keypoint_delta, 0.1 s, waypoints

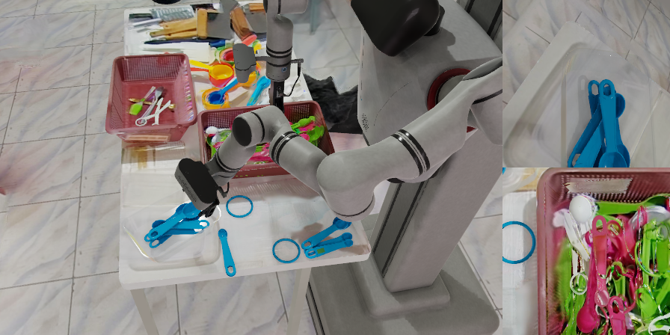R 69 807 884, 0 100 1, -13 0 99, 63. L -118 842 646, -40 89 20, -54 -41 73, 62. Camera 963, 1 75 66, 100 -1 0

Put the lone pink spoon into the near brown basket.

done
